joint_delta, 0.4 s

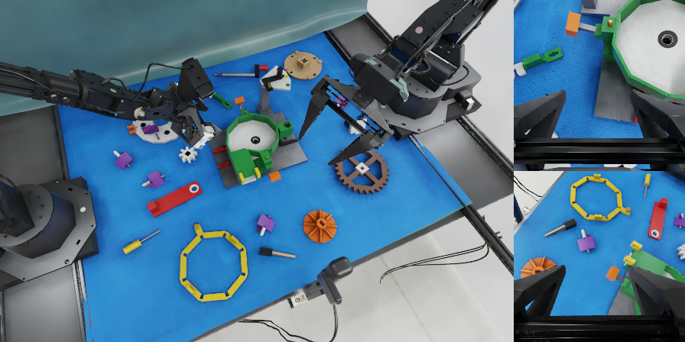R joints 18 -18 45 -2 9 -12, -118 -89 203, -23 76 -61, 88 43 20, 64. L joints 14 4 44 -5 -2 15, 104 60 82, 17 -66 -73, -98 -13 -12, 64. Camera -331 135 646, 42 -20 -89, -39 -92 2

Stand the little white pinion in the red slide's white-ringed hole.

R501397448503705511500 L497492460479626597500
